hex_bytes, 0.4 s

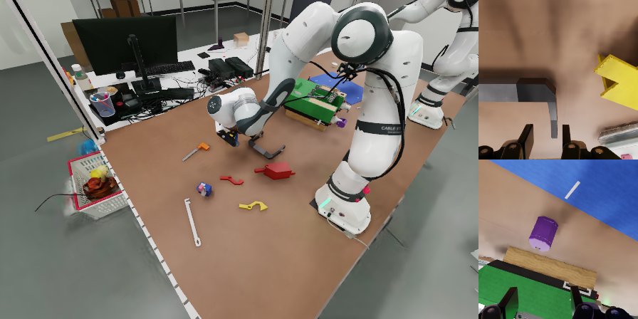R 748 634 1373, -61 54 -58, 78 32 -53, 55. L 102 679 796, 46 76 46, -71 0 70, 32. Camera 752, 5 74 67, 100 -7 0

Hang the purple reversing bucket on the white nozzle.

8A576381E8218529E460F800800800800800800A39
